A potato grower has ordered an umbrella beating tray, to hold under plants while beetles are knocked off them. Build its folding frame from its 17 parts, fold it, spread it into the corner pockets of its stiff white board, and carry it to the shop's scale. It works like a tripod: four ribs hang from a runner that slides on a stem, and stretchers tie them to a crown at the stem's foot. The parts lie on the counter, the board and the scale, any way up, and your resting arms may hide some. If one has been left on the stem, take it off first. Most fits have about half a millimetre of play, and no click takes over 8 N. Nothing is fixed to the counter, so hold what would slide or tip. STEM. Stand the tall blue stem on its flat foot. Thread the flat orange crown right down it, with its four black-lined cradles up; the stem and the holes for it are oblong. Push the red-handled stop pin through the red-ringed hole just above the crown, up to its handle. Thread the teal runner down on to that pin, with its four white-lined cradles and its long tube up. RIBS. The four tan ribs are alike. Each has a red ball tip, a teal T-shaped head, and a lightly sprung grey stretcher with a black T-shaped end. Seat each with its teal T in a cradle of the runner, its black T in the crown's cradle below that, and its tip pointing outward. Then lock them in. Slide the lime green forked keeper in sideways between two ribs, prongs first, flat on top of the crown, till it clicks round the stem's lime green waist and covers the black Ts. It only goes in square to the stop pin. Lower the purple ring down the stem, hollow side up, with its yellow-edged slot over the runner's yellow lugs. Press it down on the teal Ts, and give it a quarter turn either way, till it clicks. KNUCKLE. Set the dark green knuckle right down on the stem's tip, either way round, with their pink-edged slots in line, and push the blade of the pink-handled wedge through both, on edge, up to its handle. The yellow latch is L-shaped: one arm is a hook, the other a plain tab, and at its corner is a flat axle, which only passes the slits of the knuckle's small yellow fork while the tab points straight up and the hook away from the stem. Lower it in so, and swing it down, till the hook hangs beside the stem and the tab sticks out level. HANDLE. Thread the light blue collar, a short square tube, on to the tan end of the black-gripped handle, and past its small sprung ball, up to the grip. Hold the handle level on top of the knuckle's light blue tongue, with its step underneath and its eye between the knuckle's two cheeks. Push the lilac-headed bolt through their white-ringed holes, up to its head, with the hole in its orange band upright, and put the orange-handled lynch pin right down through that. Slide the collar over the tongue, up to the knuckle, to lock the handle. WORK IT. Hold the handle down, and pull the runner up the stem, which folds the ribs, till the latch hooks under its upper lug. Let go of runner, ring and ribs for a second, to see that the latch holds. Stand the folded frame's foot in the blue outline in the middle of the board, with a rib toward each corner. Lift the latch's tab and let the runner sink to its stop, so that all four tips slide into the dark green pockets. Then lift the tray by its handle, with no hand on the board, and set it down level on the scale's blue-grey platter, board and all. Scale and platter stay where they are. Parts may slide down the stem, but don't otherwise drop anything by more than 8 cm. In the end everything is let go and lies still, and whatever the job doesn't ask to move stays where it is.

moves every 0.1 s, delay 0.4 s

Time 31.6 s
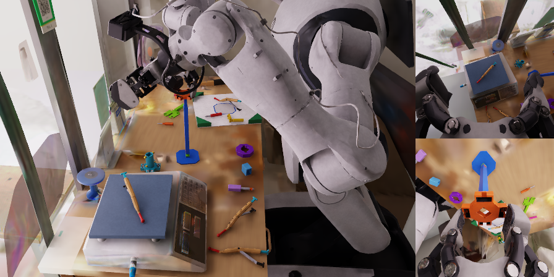C536 R481645508499600501421499561066e519556572 L457593419424559526532500595120e559602369

hold
R501502500
R502503500
R502505500
R501508500
R501510500e499499494
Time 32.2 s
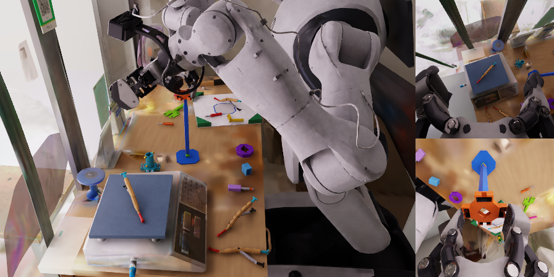C536 R481645508499600501421498561066e519556571 L457593419424559526532500595120e559602369

R501510501e499499494
R500511501
R501513500
R501514501
R501512501
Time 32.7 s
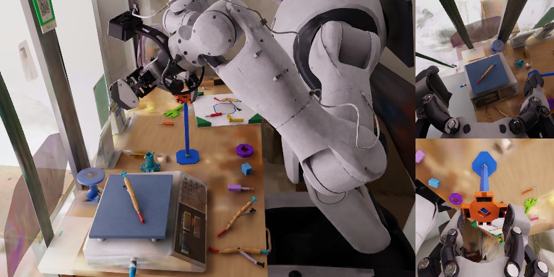C536 R481649508499600501421498561066e519556570 L457593419424559526532500595120e559602369

R501510500
R500506500
R500505501
R500506501
R500507501
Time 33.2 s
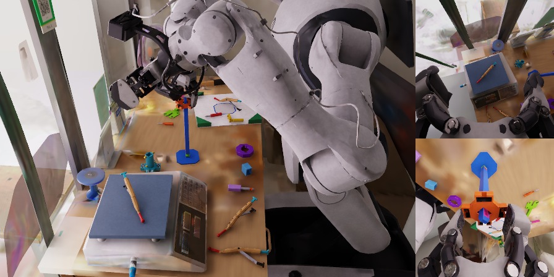C536 R482654508499600501421498561066e518558569 L457593419424559526532500595120e559602369

R500507500
R500506500
R500503500
hold
hold
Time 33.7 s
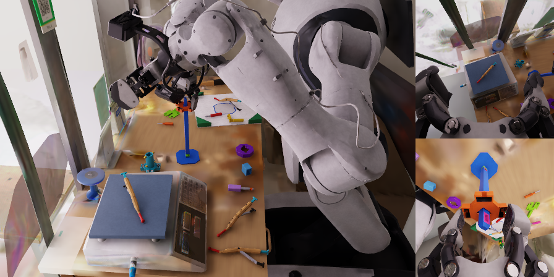C536 R482657508499600501421498561066e517559569 L457593419424559526532500595120e559602369

hold
R500501500501500500521
R500501501501500500521
R501500501500500500516
hold
hold
